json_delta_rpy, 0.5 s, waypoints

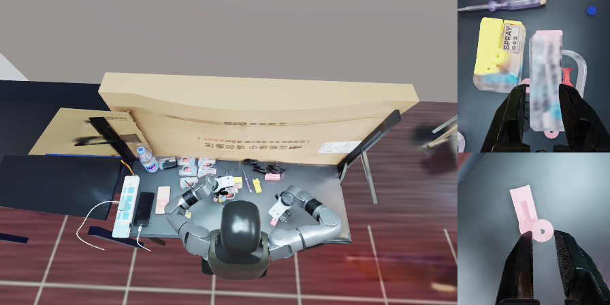R 175 -185 74, -19 19 -96, 69 73 0, 18. L 267 52 69, 9 -51 -86, -98 -20 2, 27. Camera -86 41 1152, 46 1 -89, 5 -100 1

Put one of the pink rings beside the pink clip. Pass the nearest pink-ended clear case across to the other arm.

{"right": {"position": {"x": -14.5, "y": -31.5, "z": -5.4}, "rotation": {"roll": -0.4, "pitch": 0.9, "yaw": -0.9}, "grip": 0.17}, "left": {"position": {"x": -8.8, "y": -14.3, "z": -1.4}, "rotation": {"roll": -0.9, "pitch": 0.2, "yaw": -1.5}, "grip": 0.20}}
